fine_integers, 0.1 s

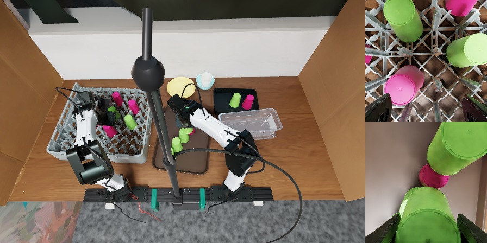R 314 -46 170, 40 -2 -92, -5 -100 0, 47. L 338 349 163, 42 -4 -91, -7 -100 1, 61. Camera -180 -34 1010, 51 1 -86, 0 -100 -2
31363,-4609,17045,30617,-804,6342,4692,33773,34874,16305,30379,-1088,6756,6055

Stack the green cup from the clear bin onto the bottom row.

31560,-4337,17489,30503,-1065,6734,3634,33426,37874,13863,30444,-932,6611,5972
